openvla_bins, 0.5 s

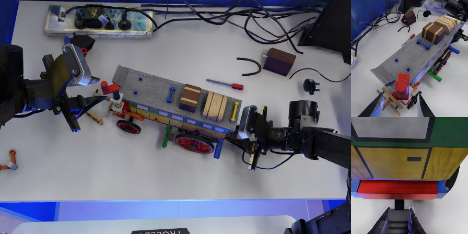R 138 45 872, -86 -6 50, 28 -88 38, 22. L -158 -56 692, 75 -14 64, 42 85 -31, 40. Camera 856, 6 -38 -92

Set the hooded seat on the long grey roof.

128 128 128 128 128 128 0 119 129 120 128 128 128 115
